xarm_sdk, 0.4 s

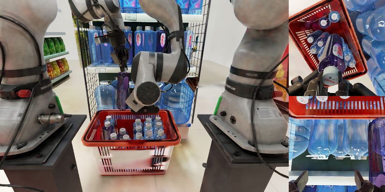R 307 -18 457, 94 2 -34, -2 100 0, 89. L 324 82 569, -8 -18 -98, 91 -40 0, 31. Camera -424 -3 735, 92 -2 -39, -2 -100 1
right.set_servo_cartesian([307.0, -18.5, 457.5, -179.9, 70.3, -178.7])
right.set_gripper_position(850)
left.set_servo_cartesian([324.3, 82.4, 568.5, -179.9, 11.2, 66.2])
left.set_gripper_position(292)

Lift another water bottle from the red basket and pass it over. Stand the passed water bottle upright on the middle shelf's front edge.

right.set_servo_cartesian([301.2, -24.0, 449.1, -179.9, 69.8, -179.7])
left.set_servo_cartesian([357.5, -17.1, 567.0, -179.7, 11.9, 86.1])
left.set_gripper_position(0)
